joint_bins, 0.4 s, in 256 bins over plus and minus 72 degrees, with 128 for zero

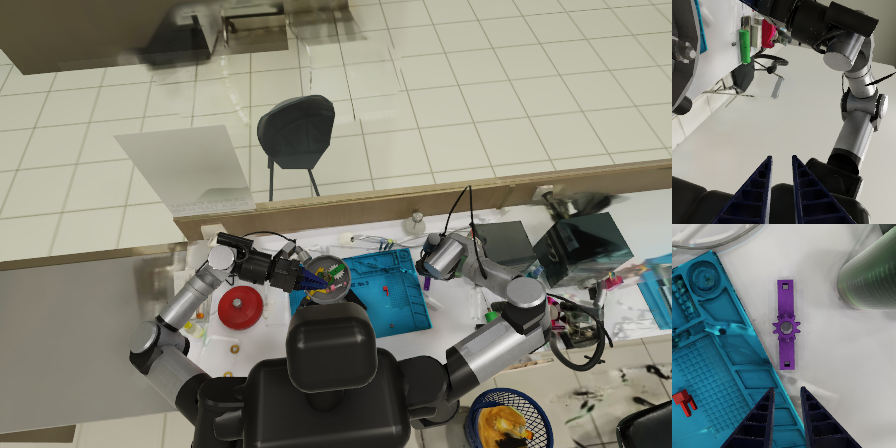R joints -85 -90 96 -106 -85 54 -29, 381 -385 106, 24 -9 -97, -36 -93 0, 23. L joints -53 57 -35 -100 140 65 60, 306 -19 333, -24 -94 -24, 13 -28 95, 19. Camera -83 -35 1323, 50 -3 -86, -11 -99 -2

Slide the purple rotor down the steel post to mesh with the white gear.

128 128 128 128 128 128 128 59 128 128 128 128 128 128 128 45
